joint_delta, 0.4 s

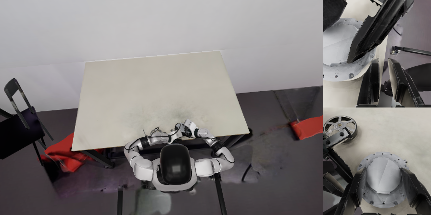R joints -18 -55 29 -10 40 20 31, 291 -89 46, 45 74 -50, 85 -52 -1, 57. L joints -48 34 -64 -14 -50 41 -7, 229 -75 24, 15 -74 -65, -98 -21 2, 14. Camera -123 45 1114, 48 0 -88, -5 -100 -2

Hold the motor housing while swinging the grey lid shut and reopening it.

R436491498509562614529483 L498500500504502498498501
